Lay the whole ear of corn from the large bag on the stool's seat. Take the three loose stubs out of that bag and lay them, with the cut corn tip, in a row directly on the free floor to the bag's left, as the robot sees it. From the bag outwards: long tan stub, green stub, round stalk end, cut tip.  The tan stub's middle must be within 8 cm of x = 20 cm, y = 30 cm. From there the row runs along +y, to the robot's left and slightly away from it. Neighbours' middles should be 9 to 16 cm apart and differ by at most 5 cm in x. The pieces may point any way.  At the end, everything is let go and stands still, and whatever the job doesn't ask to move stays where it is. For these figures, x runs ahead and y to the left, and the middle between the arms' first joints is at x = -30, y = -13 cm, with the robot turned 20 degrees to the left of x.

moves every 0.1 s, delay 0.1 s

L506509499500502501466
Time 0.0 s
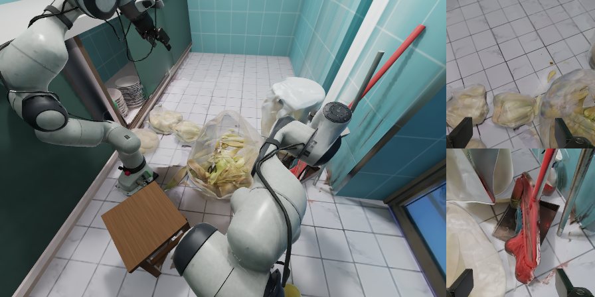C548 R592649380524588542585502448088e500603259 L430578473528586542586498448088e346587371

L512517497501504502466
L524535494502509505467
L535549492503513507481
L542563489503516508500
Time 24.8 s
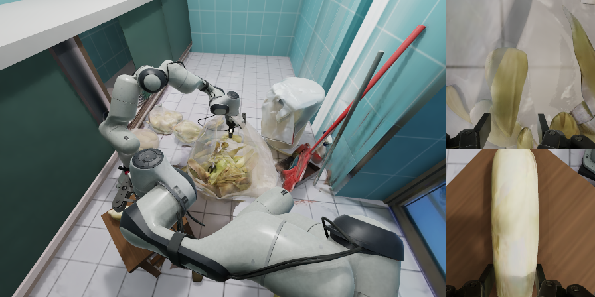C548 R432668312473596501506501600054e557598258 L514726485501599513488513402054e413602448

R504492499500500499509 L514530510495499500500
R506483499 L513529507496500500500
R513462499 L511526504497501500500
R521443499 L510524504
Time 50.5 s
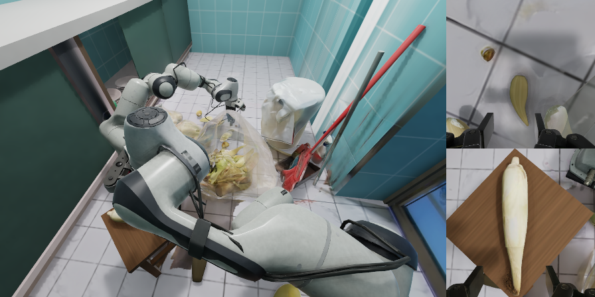C548 R442638312474597502507500600070e562601257 L513726516500600500531500405048e418614457

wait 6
L503512501498502500500
L508523503496504499500
L513534505494506498500
L518542508493507497500
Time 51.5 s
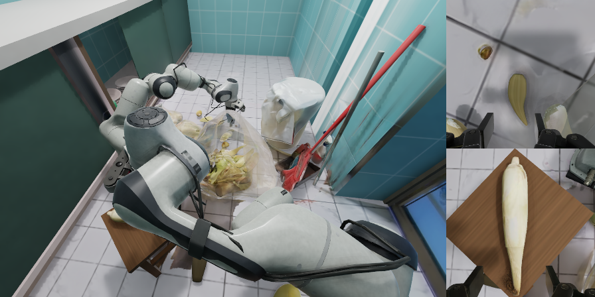C548 R442638312474597502507500600070e562601257 L512728515499600499530499405048e418616457

L519542509494506497500
L519539508495504497500
L516533506497503497500
L514526504498502497500
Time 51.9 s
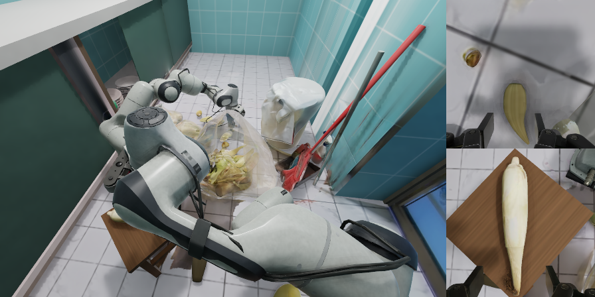C548 R442638312474597502507500600070e562601257 L514740516499600494527495404048e421623461

L511519502499502497500
L508514501499502497500
L508509502500502497500
L508506502500502497500
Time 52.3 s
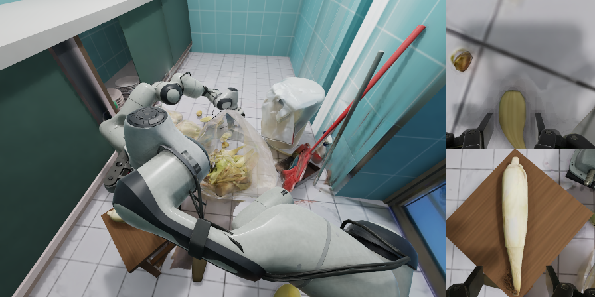C548 R442638312474597502507500600070e562601257 L514745515499600493527493404048e422627462

L508504503500502497500
L507504502500502498500
L507504502500502498500
L507504502500502498500
L506504502
